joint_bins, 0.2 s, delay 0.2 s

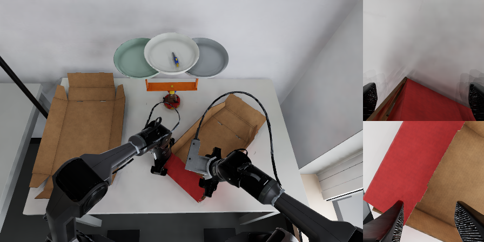R joints 41 80 -53 3 54 -36, 206 -100 123, 16 17 -97, 96 -25 11, 54. L joints -42 111 -78 -3 57 -117, 282 36 24, -5 -7 -100, 98 -20 -3, 94. Camera -3 1 850, 48 -3 -87, 1 -100 3

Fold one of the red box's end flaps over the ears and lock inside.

137 125 133 124 117 166 149 128 128 128 127 129 129 255
